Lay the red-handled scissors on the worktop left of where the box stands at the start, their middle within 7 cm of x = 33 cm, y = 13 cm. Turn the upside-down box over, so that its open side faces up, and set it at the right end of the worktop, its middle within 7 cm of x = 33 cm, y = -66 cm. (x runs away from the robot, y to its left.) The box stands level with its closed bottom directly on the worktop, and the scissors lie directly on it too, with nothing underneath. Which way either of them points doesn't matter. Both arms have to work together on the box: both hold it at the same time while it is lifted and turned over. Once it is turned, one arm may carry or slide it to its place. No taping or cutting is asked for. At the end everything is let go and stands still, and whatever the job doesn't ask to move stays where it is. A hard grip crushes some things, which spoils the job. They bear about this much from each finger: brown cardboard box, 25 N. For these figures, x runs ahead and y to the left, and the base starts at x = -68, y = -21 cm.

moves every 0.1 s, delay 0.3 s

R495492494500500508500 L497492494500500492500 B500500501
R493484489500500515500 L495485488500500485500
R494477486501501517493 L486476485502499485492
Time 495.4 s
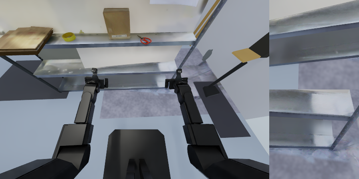C560 R574632347508555583599486500099e581607230 L434631347489555583599515503100e431606229

R493476486501501518493 L485478483501499485492
R491476487502501518492 L485478483500499485493
R492477486502501517500 L487478484501499484500
R492478485501501518493 L486478484501499485495
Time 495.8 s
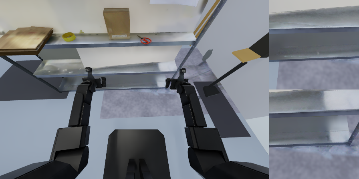C560 R570627342493558581600510501092e580607226 L434625343505556583599489502091e430606225

R492478485501501518495 L486480483500499485500
R493477486501501517494 L486479483501499485495
R493477486501501518500 L486479483501499485500
R493477486501501518494 L487480483500499485494
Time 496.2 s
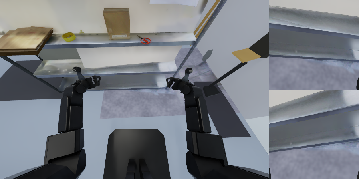C560 R565619336479554581594535501084e577608221 L431617337520553583593463501085e429606221

R493479486501502517500 L487480484500499485500
R493479486501502518494 L487480484501499485494
R492479485500501518500 L486481483500499485500
R494479485500501518494 L487482482499499485495
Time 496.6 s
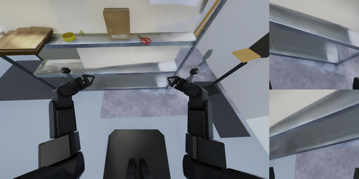C560 R561611331465547581582558502077e572609217 L429608331534545583580440500077e429606217

R493478486501502518500 L487480483500499485500
R493479486501502518494 L489480484500499484494
R492478485501501518500e494498487 L489482484500499484500
R494479485500501517494e499498487 L490481483500499484494
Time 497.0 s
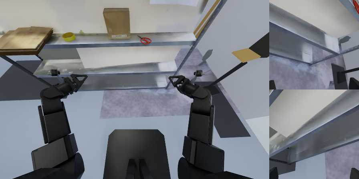C560 R557603325453537580564577502070e566609213 L425601325545535582562422499070e429606214

R493481483500500516500 L490482483500499484500
R492479485500500517494 L492481483500499484495e495496487
R493479486500501518500e491498488 L492483483500499483500e493495485
R492478485500501518493e495497486 L492484481499500485494
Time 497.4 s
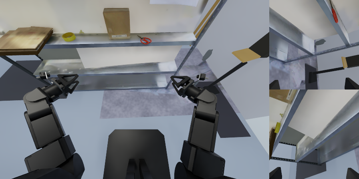C560 R552595319444524579541591502062e562609209 L421592319553522582541409499061e430606212

R492481483499500515495 L488481483499499485500
R491478485501500516494 L491478484501500485494e495496489
R491477486501501519500e490496486 L491480484501499484500e494495487
R497488491500502511500e500497488 L492492488498499493500
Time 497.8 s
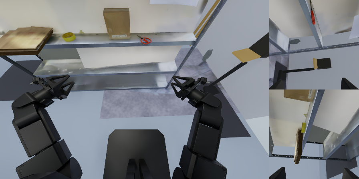C560 R549588313439511579517599500054e558608204 L419585313557508582514401500054e429605208

R500499494 L495497495
L499498499
R501498500 L499499499
L499499499
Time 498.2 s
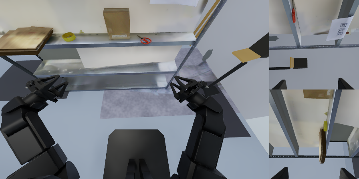C560 R546582309440499580499600500051e555608201 L417580309557498582499400499050e428604206

L499499499
hold
hold
hold
hold
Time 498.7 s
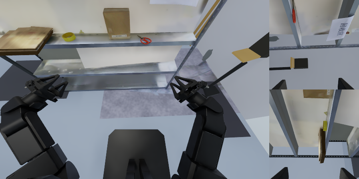C560 R546582309439499580500600500051e555608200 L417580309557499582499400499050e428604206

hold
B505499500
B510498501
B514498501
B518497501
B520496501
B520496501
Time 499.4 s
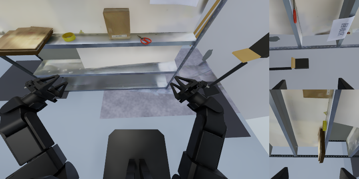C560 R546582310439500579500600500051e556608202 L417580310557499582500400499050e428604206

B520496501
B520496501
B520496501
B520496501
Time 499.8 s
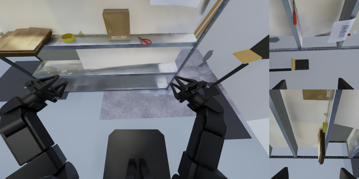C561 R546584311439500580500600500051e556609202 L417582311557499582500400499050e428606207

B520496501
B520496501
B520495501
B520495501
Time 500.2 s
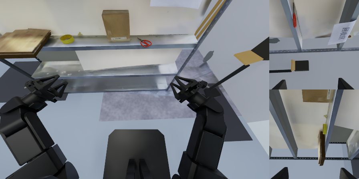C561 R543579308438500579500600500051e554605200 L414578306556499583500400499050e426601203

B520495501
B520496501
B520496501
B519496501
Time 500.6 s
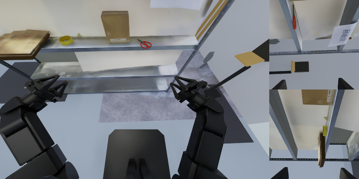C559 R545580314440500580500600500051e553606205 L416579315558499581500400499050e425602212

B519496501
B519496501
B520496501
B520496502
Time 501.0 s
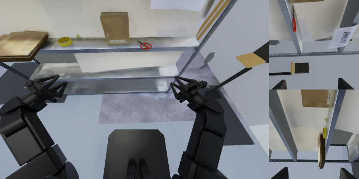C559 R547580311440500580500600500051e556606202 L418579312558499582500400499050e428602208

B520496501
B520496501
B520496501
B520495501
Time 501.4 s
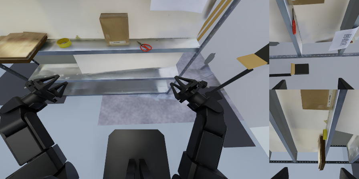C560 R546582309439500579500600500051e556608200 L417580308557499582500400499050e428604205

B520495501
B520495501
B520496501
B520496501
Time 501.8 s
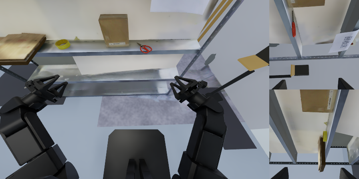C560 R547576314440500580500600500051e557602205 L418575314557499582500400499050e429598210

B520496502
B520496502
B520496501
B519496501
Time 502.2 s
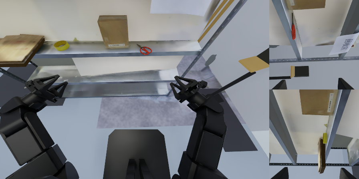C560 R547580311440500580500600500051e556606202 L418579311557499582500400499050e428602207

B519496501
B519496501
B520496501
B520496501
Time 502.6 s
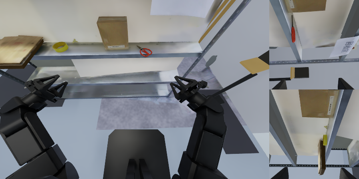C560 R547580314439500579500600500051e557606205 L418578313557499582500400499050e429602210

B520495501
B520495501
B520495501
B520496501
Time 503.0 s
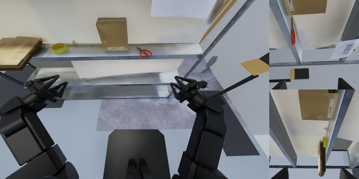C560 R547585316440500580500600500051e556610207 L418583316557499582500400499050e428607212

B520496501
B520496502
B520496501
B520496501
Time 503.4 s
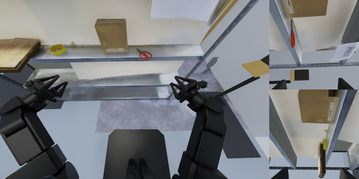C561 R546581310440500580500600500051e555606201 L417579310557499582500400499050e428603206

B520496501
B520496501
B520496501
B519496501
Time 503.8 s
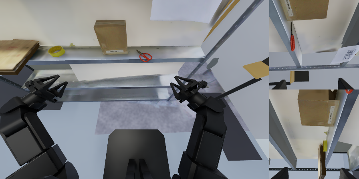C560 R546580310439500579500600500051e556605201 L417578309557499582500400499050e428602206

B519495501
B519495502
B520495501
B520496501
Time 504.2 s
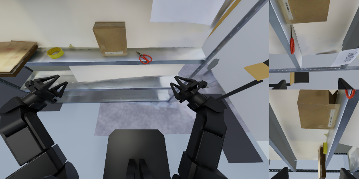C560 R547582311439500579500600500051e557607203 L418580310557499582500400499050e429604207

B520496501
B520496501
B520496501
B520496501
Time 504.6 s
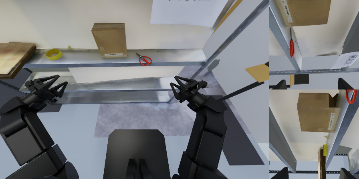C560 R547581312440500580500600500051e555607203 L418579313558499581500400499050e428603210

B520496501
B520496501
B520496501
B520496502
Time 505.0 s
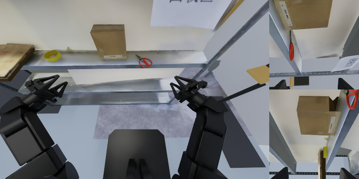C560 R546580311439500579500600500051e556605202 L417578311557499582500400499050e428602207

B520495502
B520495501
B520495501
B520496501
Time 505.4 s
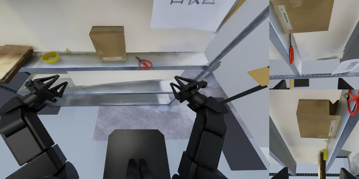C560 R549582308440500580500600500051e558607199 L420580309558499582500400499050e430604205

B520496501
B520496501
B520496501
B520496501
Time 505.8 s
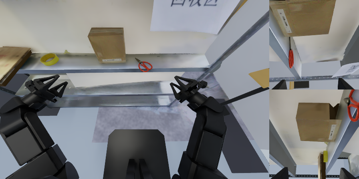C560 R548581310439500580500600500051e558607201 L419580309557499582500400499050e430603206

B519496501
B519496501
B519496501
B520495501
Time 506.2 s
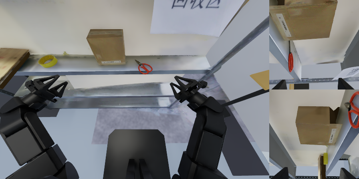C560 R546581311440500580500600500051e555607202 L417579311557499582500400499050e427603207

B520495501
B520495501
B520496502
B520496502
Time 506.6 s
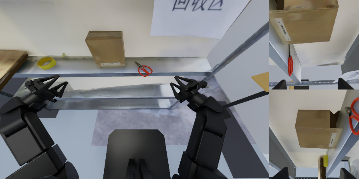C560 R545578309439500580500600500051e555604200 L416577309557499582500400499050e427600205

B520496501
B520496501
B520496501
B520496501
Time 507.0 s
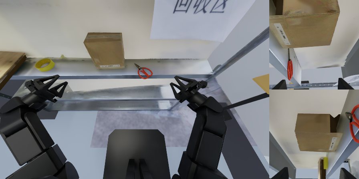C560 R548584310439500579500600500051e558609201 L419582309556499583500400499050e430606205

B520496501
B520496501
B520495501
B520495501
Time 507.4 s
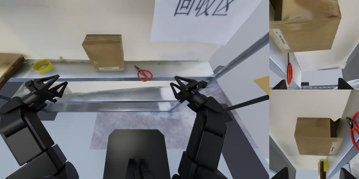C560 R545581312439500579500600500051e556607204 L416580311556499583500400499050e428603207

B520495501
B515496501
B510497501
B505498500
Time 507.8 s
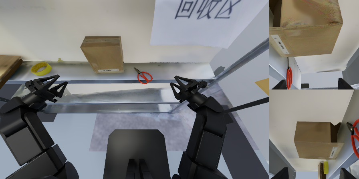C560 R546582313440500580500600500051e555607203 L417580313557499582500400499050e428604209

hold
hold
hold
R487501507 L502501506
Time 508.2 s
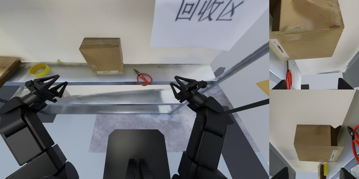C560 R546582313439500579500600500051e556607205 L417580312557499582500400499050e428604209

R473502514 L505502512
R464499515e503502511 L507502515
R462498517501498503500e505502513 L509503518e494499510
R462503514500496500500 L508506518e495499509
R469504517 L508506515
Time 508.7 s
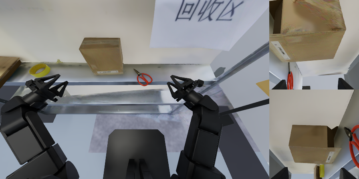C560 R539582317442500581501600501051e555608207 L417580315556500583501400499050e428604210

R466501517e503503518 L506503517
R461500517500498503500e505502520 L507503518
R461502514500495501500 L507504517
R468503516 L508505517
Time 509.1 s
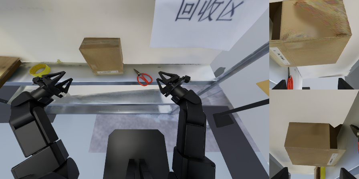C560 R527583323441500581501600501051e556609212 L420582320556500583501400499050e427604214

R466502517e499501523 L509505518
R462500517e501501525 L509505517
R461501515500497501500 L509506517
R467505516 L509507517
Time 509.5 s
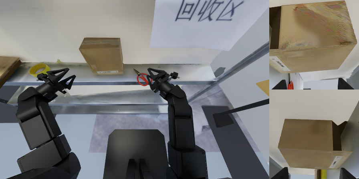C560 R514584329440500580501600501051e555610219 L421582326556500583501400499050e426604218

R468504515e499499525 L510506516
R474498510499498502500e506499522 L509504512
R478499507500496500500 L509504510499500498500
R487503508 L508505510
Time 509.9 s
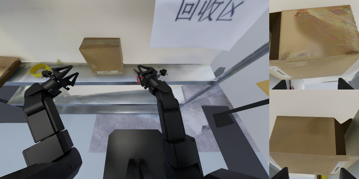C560 R501585335440500580500600500051e555610227 L423583331556500583502400499050e426605222

R483504508e506498516 L509504510
R484499507e509498518 L508505509
R486498505 L507504508
R493502505 L507503507
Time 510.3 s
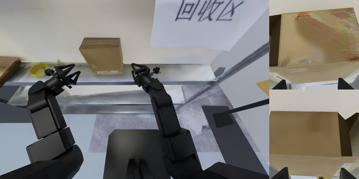C560 R495586338439500579499600499051e555610234 L424584334555501583502400500050e427605225

R492502504e508498511 L507503507
R490499504e509497514 L508503507
R491499504 L508504507
R494501504 L507503506
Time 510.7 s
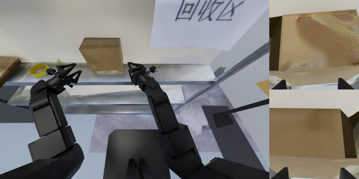C560 R491586339438500579499600500051e557609238 L424584335555501583502400500050e427605226

R495500502 L506503505
R496498501e504498506 L506502504
R497497501e504498506 L506502504
R498498501 L505501503
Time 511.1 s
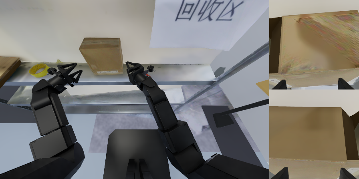C560 R489586340438500578500600500051e559609241 L425585336555501583502400500050e427605227

L502501502
hold
hold
hold
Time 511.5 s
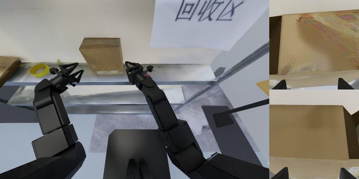C560 R488586340437500578499600500051e559608242 L426585337556500583500400500050e428605228

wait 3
R500499515 L499499514
R498499530501500500500 L499499529501499500500
R498498526 L501497524
R496501524e500493524 L502500521
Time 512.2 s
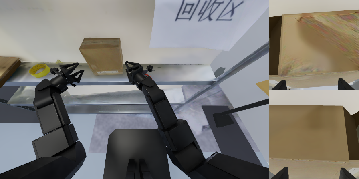C560 R488586342437500578499600500051e559608245 L426586339556500583500400500050e428605230

R491502526e499491527 L503504524
R487502526 L505502526
R490499521 L506497521
R488502508 L508501510
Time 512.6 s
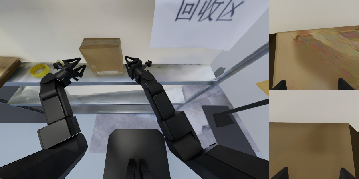C560 R486586353437499578499600501051e559606253 L427586350555500584500400499050e428604238

R484502501e496496509 L511503504
R479498497e496496509 L513501500
R479496497 L514499500
R483498498 L514498499
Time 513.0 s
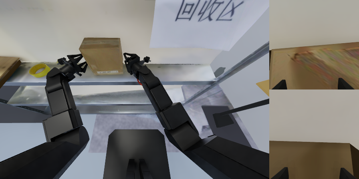C560 R484587358439500579500600500051e559603261 L430585356555499584500400499050e429604244

R480498495 L518498498
R478498494e494497506 L518497497
R477497492500497501500e493497506 L518497497500503500500
R477492490500495500500 L518493496501504500500
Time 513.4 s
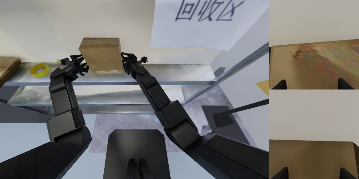C560 R482586360440499580501600502051e559602263 L432586357552500585500400500050e430604244

R478487489500495500500 L518488495501505500500
R479479486500495501500 L518481492501505500500
R479473484501495502500e500495509 L517473490503505500500
R485477472504492502500e511499500 L521475478507506501500
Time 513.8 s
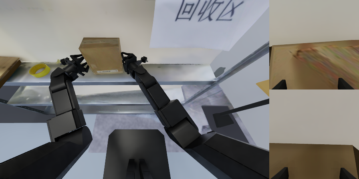C560 R481586360442501581501600500051e560601264 L431586357551501586500400501050e431604244

R489483461507489500500 L524483470508506501500
R489494461505491501500 L523494470505506500500
R488500464503491502500 L524499474504506499500
R488496469504491501500 L523494478505506500500
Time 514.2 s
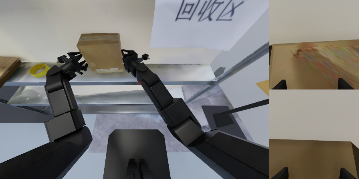C560 R483580356439498579502600504051e564601265 L434579352553498585502400497050e431605242

R488494470504492501500 L523493479505506499500
R486496472503493501500 L521495481504506499500e513504487
R484497474502493501500 L519496484503505499500
R484497476502493501500 L518495486504504500500
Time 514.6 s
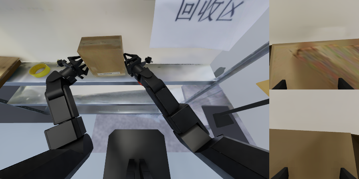C560 R487580349436494576501600508051e570602260 L437580345555495583502400493050e434606235

R484498476502493501500 L518495486503505500500
R484499476501493501500 L517497486502505500500
R484498477501493501500 L517496486503505500500
R484497478501494501500 L517496487503505499500
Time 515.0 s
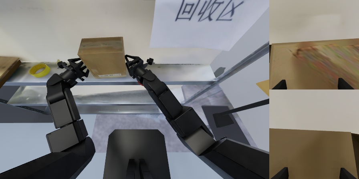C560 R488580346434492575501599511051e573603257 L439580342557493582502401490050e436607233

R483497481501494501500 L516496489502504499500
R482496483501494501500 L515496491501504499500
R482497484500495501500 L514496492501504499500
R482497485500495501500 L513496492502504499500
